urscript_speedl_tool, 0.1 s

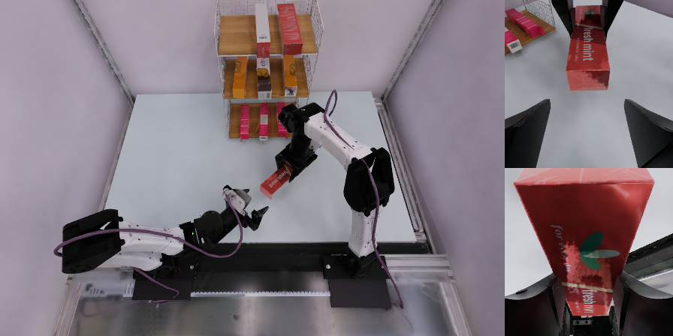R 102 816 455, -6 99 -8, 71 -1 -70, 46. L -3 797 350, 70 6 71, 71 1 -70, 82. Camera 947, -1 86 50, 100 2 0

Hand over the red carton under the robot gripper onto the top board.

speedl(in_tool([0.007, 0.001, 0.001, 0.00, 0.00, 0.00]), a=5) # right
rq_move(255) # right
speedl(in_tool([0.000, 0.000, 0.000, 0.00, 0.00, 0.00]), a=5) # left
rq_move(16) # left
